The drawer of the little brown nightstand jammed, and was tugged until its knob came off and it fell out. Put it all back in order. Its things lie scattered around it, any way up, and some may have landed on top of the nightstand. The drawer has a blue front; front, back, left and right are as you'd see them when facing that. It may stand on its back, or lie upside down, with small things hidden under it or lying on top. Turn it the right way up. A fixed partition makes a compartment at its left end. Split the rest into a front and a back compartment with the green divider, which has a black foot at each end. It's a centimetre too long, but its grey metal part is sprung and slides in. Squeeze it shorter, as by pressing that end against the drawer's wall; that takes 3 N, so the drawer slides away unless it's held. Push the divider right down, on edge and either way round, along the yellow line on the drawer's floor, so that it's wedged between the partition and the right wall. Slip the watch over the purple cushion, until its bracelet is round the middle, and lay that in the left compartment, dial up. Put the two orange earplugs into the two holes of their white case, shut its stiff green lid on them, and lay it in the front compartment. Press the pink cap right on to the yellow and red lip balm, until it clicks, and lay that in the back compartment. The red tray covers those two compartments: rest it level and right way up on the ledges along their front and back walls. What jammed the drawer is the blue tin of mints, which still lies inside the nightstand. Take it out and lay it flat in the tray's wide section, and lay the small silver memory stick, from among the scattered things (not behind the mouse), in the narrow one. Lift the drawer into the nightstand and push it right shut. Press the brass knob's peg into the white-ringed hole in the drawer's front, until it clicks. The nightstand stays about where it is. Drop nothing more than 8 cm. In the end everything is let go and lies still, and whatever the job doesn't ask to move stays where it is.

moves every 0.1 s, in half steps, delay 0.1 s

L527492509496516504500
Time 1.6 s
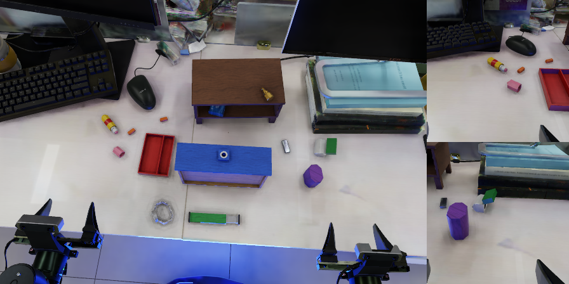C568 R575668270508522597600495493088 L426664284507525597600503492088

L556484519493532507500
L596462533493556513500
L620448541493572515500
L633446543494580517500
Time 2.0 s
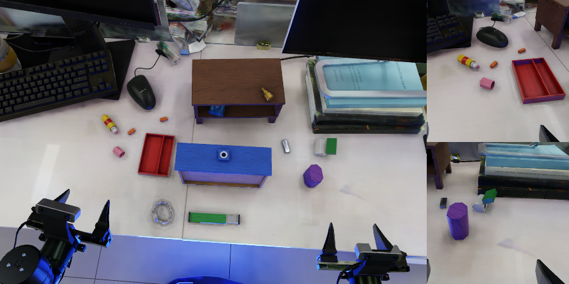C568 R575668270508522597600495493088 L440662289533536587592507462088

L634452539494580517500
L632464538492580517500
L630472534490580517500
L629484530488582517500
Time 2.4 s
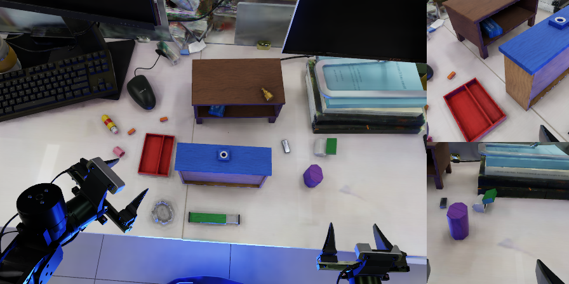C568 R575668270508522597600495493088 L466655298566548557561510421088

L627490526486582517500
L625496522484582518500
L622498518484580518500
L593502507485566513500
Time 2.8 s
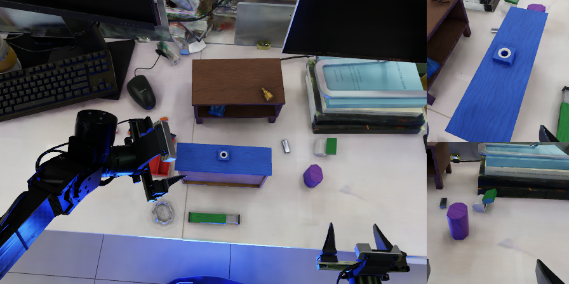C568 R575668270508522597600495493088 L491653306578561514514506401088

L566502498489550509500
L531498489492528503500
L509496487496512498500
L503492488496504496500
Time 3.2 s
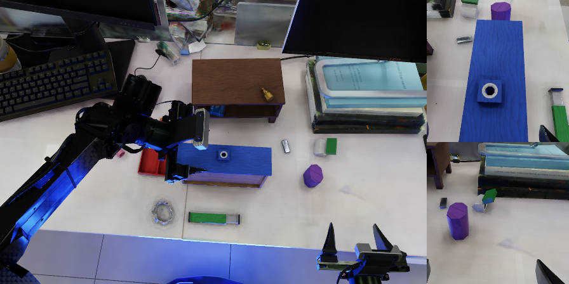C568 R575668270508522597600495493088 L498654307576565496493502400088

L503490494
L503492494
L503492492
L501496494
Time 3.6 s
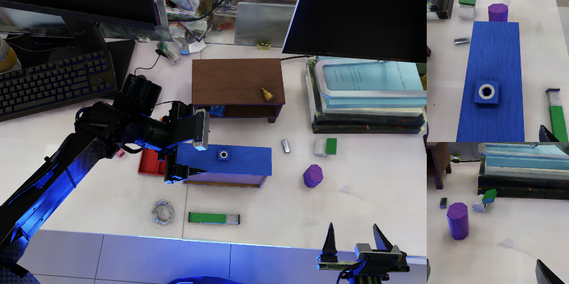C568 R575668270508522597600495493088 L499654306577564495492501400088

L500496496
hold
hold
hold
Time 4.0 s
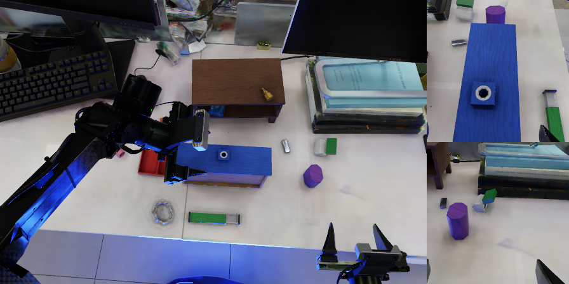C568 R575668270508522597600495493088 L499654306577564494492500400088

hold
L518514498
L536528495
L550542495
L552550499
L537540507
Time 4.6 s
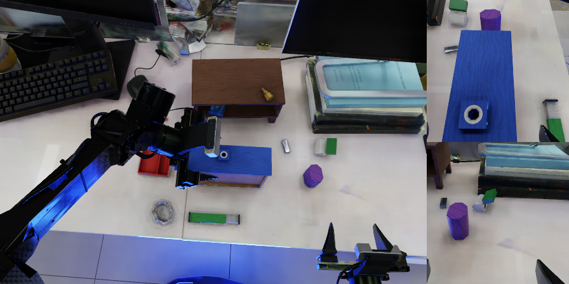C568 R575668270508522597600495493088 L507659304577563492490500400088

L523526508
L509514507
L501512508
L499510508500498504460
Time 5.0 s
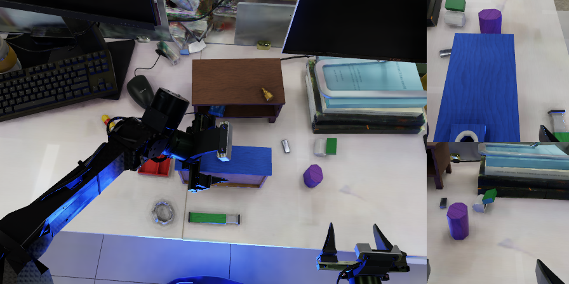C568 R575668270508522597600495493088 L510661304578563493490500400088

L499510508500498504460
L499510506500498504460
L498508504500498502460
L498508504500498502460
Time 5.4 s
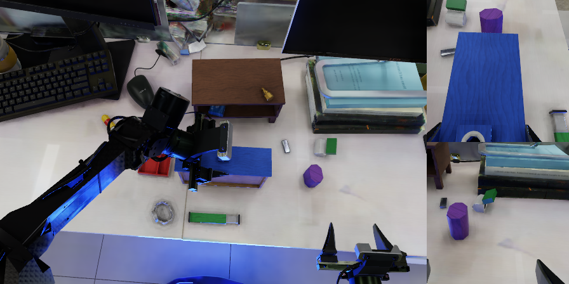C568 R575668270508522597600495493088 L510661304577563493491500400064

L498508504500498502460
L498508504
L498508504
L498506502
L498506502
L498506502
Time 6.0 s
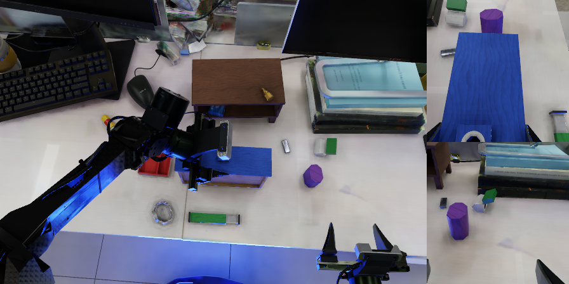C568 R575668270508522597600495493088 L510662304578562493491500400064

L498506502
L498504502
L498504502
L500488500
L500470500500500500490
L505444491514498503490
L514418481530498503490
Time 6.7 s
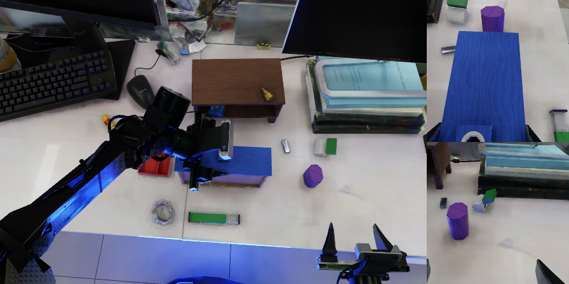C568 R575668270508522597600495493088 L510660304574568498493505400064

L527426469555494505490
L540446458569494505490
L547474461577492507490
L543482472581490506490
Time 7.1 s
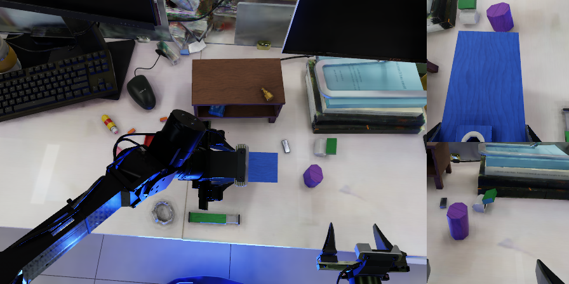C568 R575668270508522597600495493088 L514657296565571525494538408064

R491488511486494501460 L544480476583490506490
R480474524474488501460 L544482476585490508490
R462448540462478502460 L542482474585490508490
R450438549450470503466 L540480476585488508490
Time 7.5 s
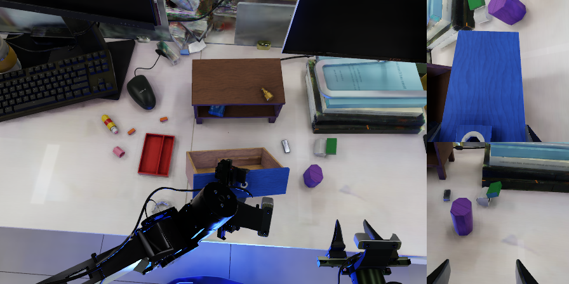C568 R571662275499543590600495503035 L521663288554553565488581443064

R431446553442468504478 L542488478585488506490
R416460548436468502492 L542498474585488506490
R400476542440472502500 L534500479568490501490
R391484535446476503500 L527494485552492497490
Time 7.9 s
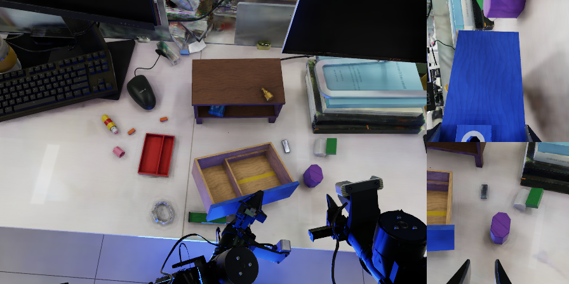C568 R554653286482573566597502525021 L527672282547524585479597484064

R388492531450480503500 L518474496529496491490
R388494529456484500500 L508466503515498489490
R386494527458484500500 L508462503507502487490
R386492527458484500500 L510470501503504490490
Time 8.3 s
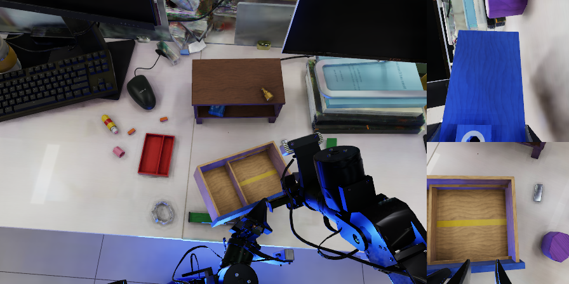C568 R531650295475588541593510535021 L528671282545516588480598492064

R401512512464488501500 L510476501503504492490
R415534494472490503500 L512474499503504492490
R451534491484496502500 L510476499501504492490
R478522496494500503500 L508482499501502494490
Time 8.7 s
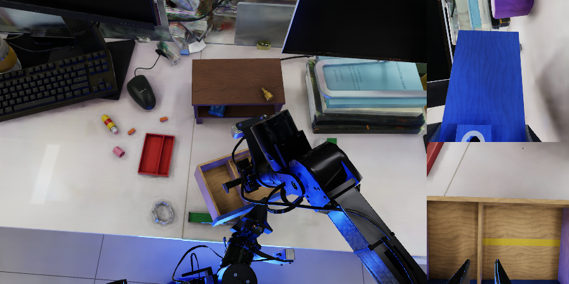C568 R517655296473593526591516539021 L528669282546515588482598493064

R492508499 L506490499
R496504498 L502496500
hold
hold
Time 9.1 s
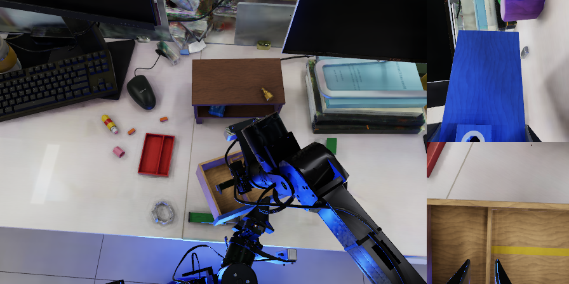C568 R516656296472592527591516538021 L529668282546513588484598494064

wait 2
R496520504498502500500
R491540509500504498500
R487554515
R486558517
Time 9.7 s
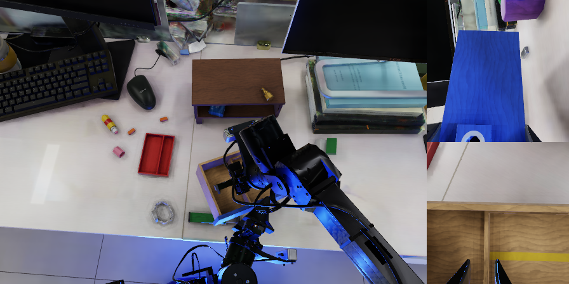C568 R515664298473593526592516537021 L529668282546513588484598494064

R488540517
R491526513
R495510509
R498504504
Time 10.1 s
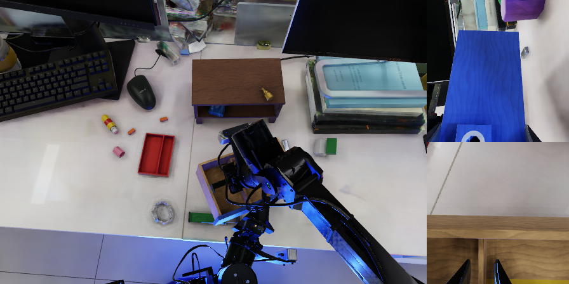C568 R514669299473593527592516536021 L529668282546513588484598494064

R500502500500502498479
R500502500500502498479
R500502500500500500493
hold
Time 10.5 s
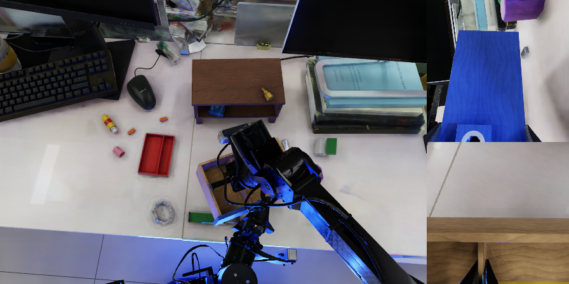C568 R513669299473593527592516535004 L529668282546513588484598494064

hold
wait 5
L500500500500500500514
L502500500500502500514
L500500500500502500511
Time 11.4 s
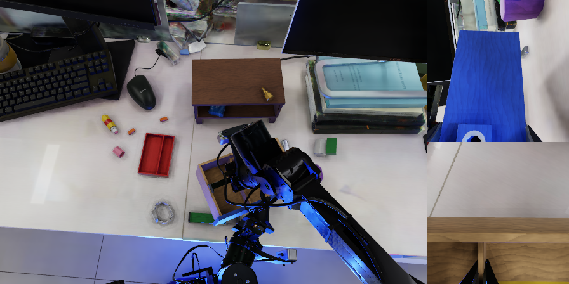C568 R513670299473593526592516537004 L529667282547512588485599494075

R500494502 L498504500
R500494502 L498506500
R500494502 L498506500
R500496502 L498504500
R500496502 L498506500
R500496502 L498506500
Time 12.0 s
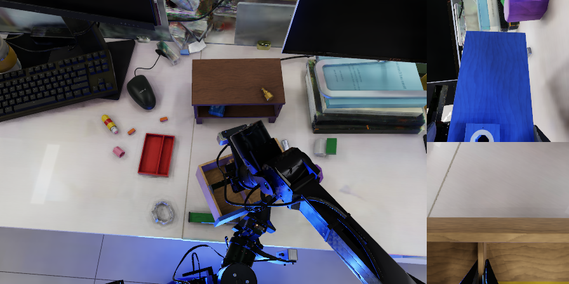C568 R513670299473593526592516537004 L529667283546512588484599494076

L490502481
L480498464
R492502521501520492497 L455498454474498499496
R482504542502538484497 L432502458447496495500
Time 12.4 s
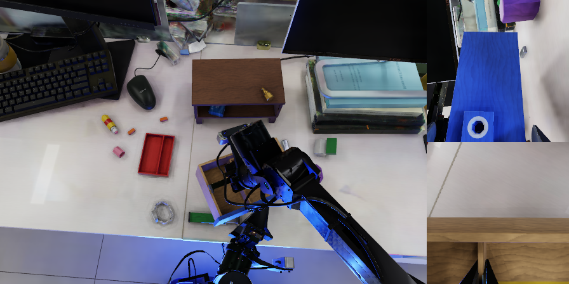C568 R512669302477593528594514530004 L523666276547521586484598485074

R474546563506556475497 L416512466429494493489
R474586569503564474497 L415530468421498496491
R490590545502546480497 L415534468415498498487
R506568520503524490497 L413530468415498498490
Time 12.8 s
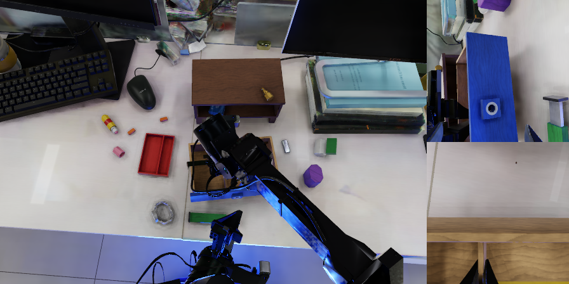C568 R507682311498595532600501502004 L510666271548552571489584446061

R507532509506508495497 L414526464415500498486
R505518510506504497497 L416522462417500498491
R507510507 L418520460417500498487
R507506505 L420516458415502496491
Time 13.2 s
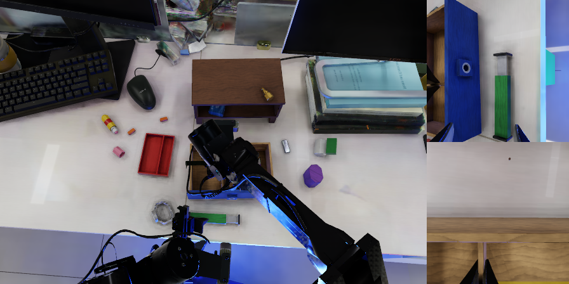C568 R507686312499594534600501499004 L491669266549581532493540409042

R506506503 L438512462431504497491
R506506501 L457508466449504497495
R506506501 L480504476472504499500
R504506502 L495500486488504499500
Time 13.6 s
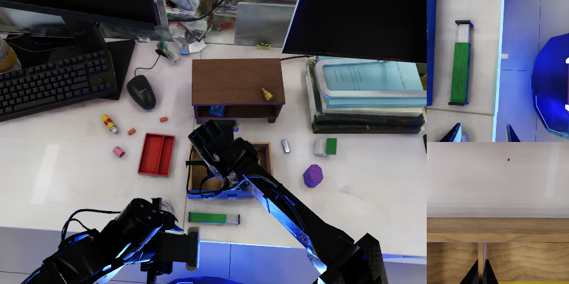C568 R507686312500594535600500499004 L483670262551586509495514401036

R502504500 L501500494
R502504500 L502500496
L502500496
L501500494
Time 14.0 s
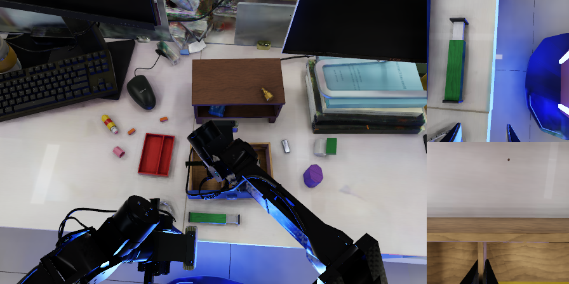C568 R507686312500594535600500499004 L483670262551586508494513401036

L502500496
hold
hold
hold
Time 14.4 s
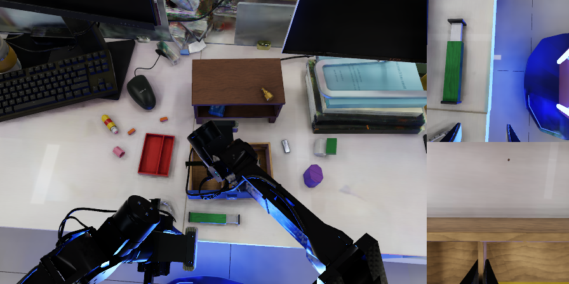C568 R507686312500594535600500499005 L483670262551586507493512401036

hold
R502500500500500500514 L506506516501500506500
R500498500500500500512 L509514533501500512500
R500498498500500500507 L513524555502498518500
R498496498 L515532569504496524500
R498476496 L512528559504496522500
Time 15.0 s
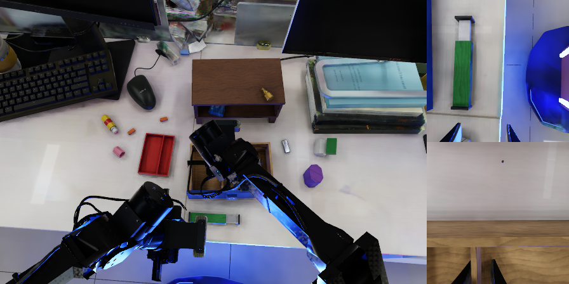C568 R508687313501594535600500498015 L487674270542590507492511401036

R495456492 L506520544504498518500
R499428488498496500500 L500510522503498510500
R500406484500492502500 L495504511503500506500
R506396477501462512500 L494500505
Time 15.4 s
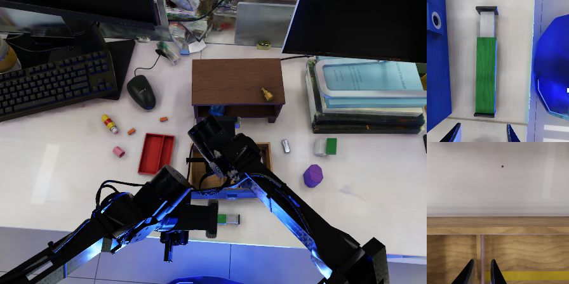C568 R508674312498593536600501503015 L488676275536593508492512401036

R509400471500430520500 L496502502
R511404471501412526506 L496502502
R511410471502406526506 L496502502
R505414465503402528508
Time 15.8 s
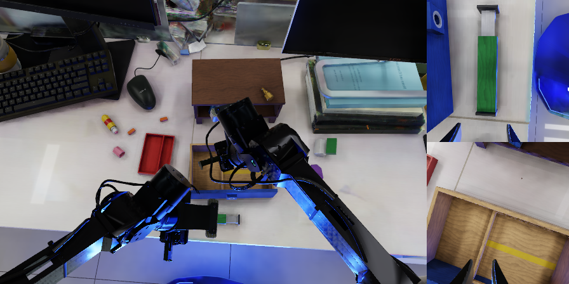C568 R512658309472591530589514543019 L488676275536593508492512401036

R505412463503400528505
R501426464502418524500
R499452466500438518500
R493478473497464510500
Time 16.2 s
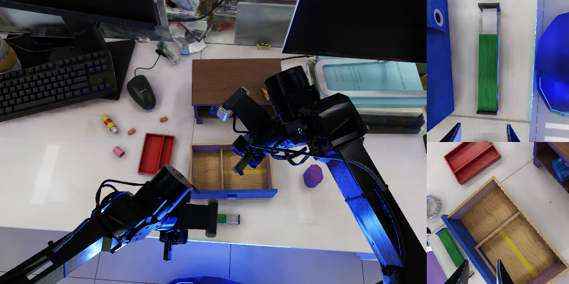C568 R514644305448585511554522581024 L488676276535593509492512401036

R492488481497482508500
R491492487497492506500
R491494489497496506500
R491494489496496504500
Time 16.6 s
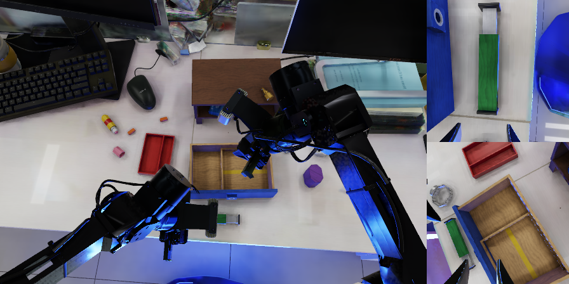C568 R514644304447584509550523583024 L488676276535593509492512401036

R491492491498496504500
R493492493
R495498494
R498498496
